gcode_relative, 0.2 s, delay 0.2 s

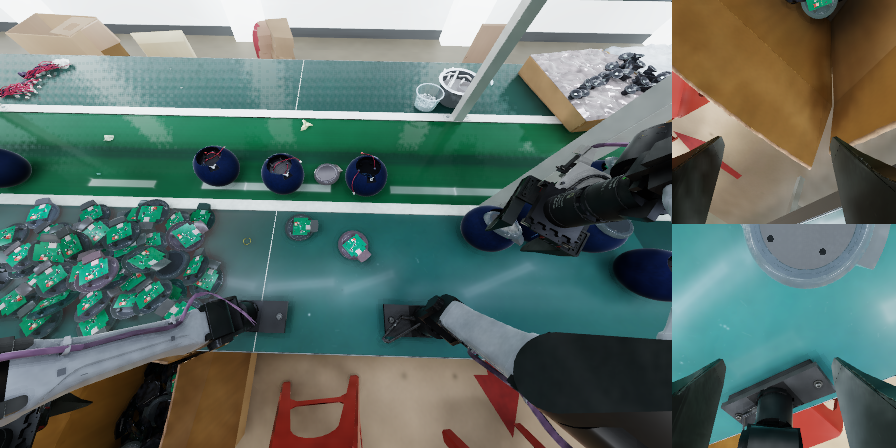R 180 -369 765, 22 -10 -97, -54 -84 -4, 76. L -213 513 641, -35 0 -94, 79 54 -29, 76. Camera 35 1 1145, 39 1 -92, 3 -100 0

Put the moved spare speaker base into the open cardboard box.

T1 G91 G1 X-0.7 Y-0.5 Z0.0 A0.0 B0.0 C-0.4 S76.5
T2 G91 G1 X62.8 Y0.3 Z14.5 A-2.1 B-2.6 C-15.3 S75.9
